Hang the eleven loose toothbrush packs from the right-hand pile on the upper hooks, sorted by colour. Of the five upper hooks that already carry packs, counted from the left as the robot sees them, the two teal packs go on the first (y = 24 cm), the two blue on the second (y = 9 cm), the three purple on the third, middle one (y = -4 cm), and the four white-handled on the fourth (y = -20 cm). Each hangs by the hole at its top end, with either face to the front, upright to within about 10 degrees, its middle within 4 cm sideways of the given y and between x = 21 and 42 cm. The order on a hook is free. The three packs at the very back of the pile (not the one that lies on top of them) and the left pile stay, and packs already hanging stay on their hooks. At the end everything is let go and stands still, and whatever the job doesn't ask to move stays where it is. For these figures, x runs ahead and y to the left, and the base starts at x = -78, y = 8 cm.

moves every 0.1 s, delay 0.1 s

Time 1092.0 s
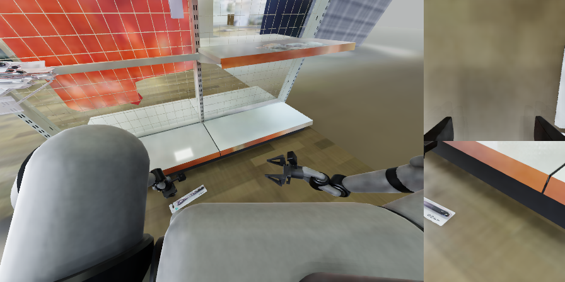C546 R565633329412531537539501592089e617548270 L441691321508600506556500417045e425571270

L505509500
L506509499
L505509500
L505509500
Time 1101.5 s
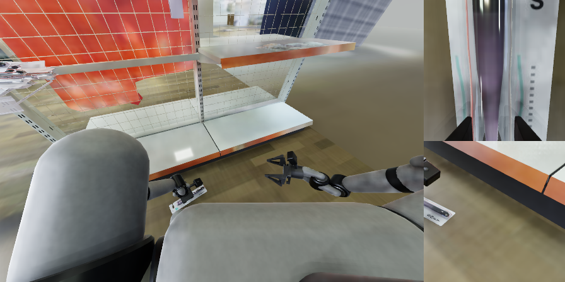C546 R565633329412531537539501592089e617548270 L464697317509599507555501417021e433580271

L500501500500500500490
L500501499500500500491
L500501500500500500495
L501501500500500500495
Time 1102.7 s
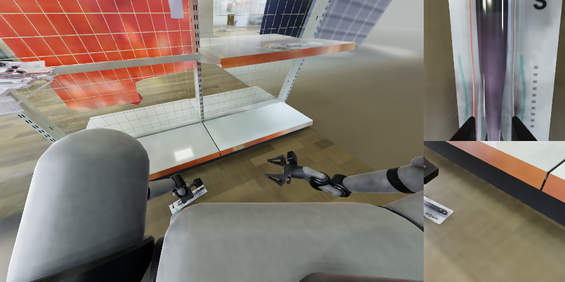C546 R566634329413532537540501592089e618548268 L464697317509599507555501417019e433580271

R512507503497508497500e508504483
R513509504497509496500e508505479
R515510505497511496500e508507476
R516511505496512496500e508510473
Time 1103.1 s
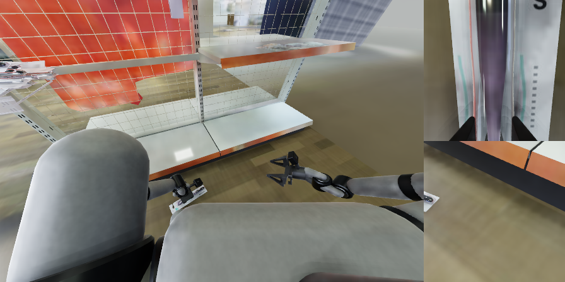C546 R571637330419539544549503587089e621549262 L464697317509599507555501417019e433580271

R515511506496513495500e507512471
R515511507497514494500e506515470
R514510507497514494500e503518469
R513511508497514495500e501522469
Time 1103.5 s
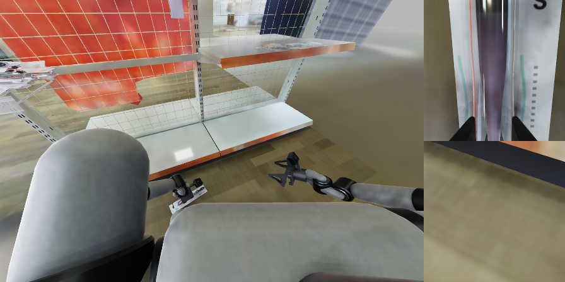C546 R577642332432549554563503577089e623553250 L464697317509599507555501417019e433580271

R511508511498515495500e498526470
R510508509498515494500e495529471
R508515502495515495500e491532472
R508515505495515495500e487537475 L498503499
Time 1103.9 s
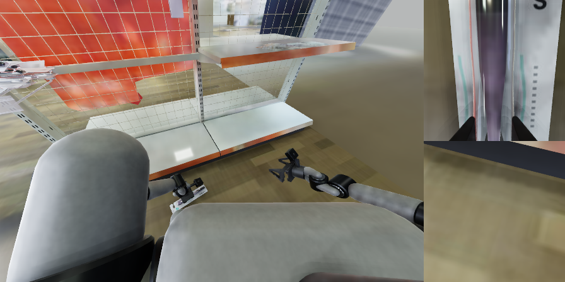C546 R582645337449557564577498564089e622562239 L465697317510599508555501416019e433580271

R507496521500515494500e483537481 L496502498
R509480532504515493500e481534488 L498501498
R507489521501515494500e478535491 L498501498
R505492515500515495500e475535493 L498501499
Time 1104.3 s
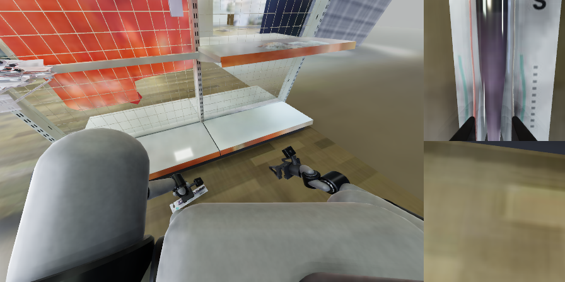C546 R591644349469564571588492546089e621576238 L470696324510599508555501416019e437580278

R504490514500515495500e473533497
R505484516500514496500e472531502
R505483515500513496500e471528505
R505482513500513496500e471525508
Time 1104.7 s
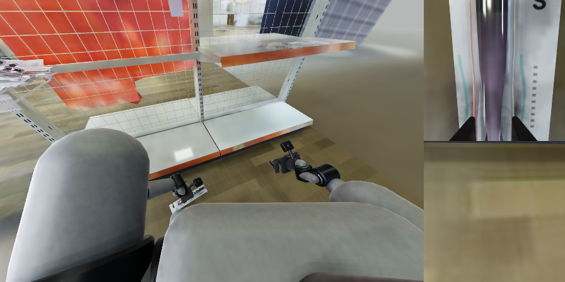C546 R594641354489567573595486528089e612589237 L469696324510599508555501416019e437580278

R503483510500512497500e473521509
R503484507500511498500e474518509
R503486505499510499500e476514509
R502487504499508499500e479511509
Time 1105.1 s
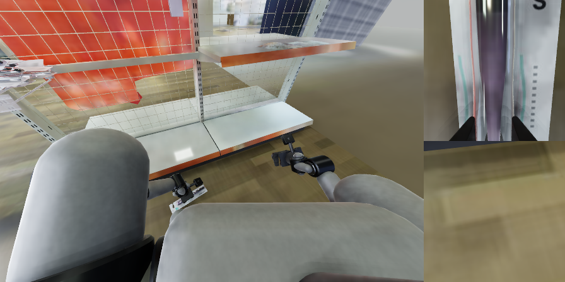C546 R597635357504569573598482512089e602598241 L469697324509599508555501416019e437580278

R500488503499507499500e484507508
R500488503500505499500e489505506
R499492501e494503503 L502500500
R500496500e498501500
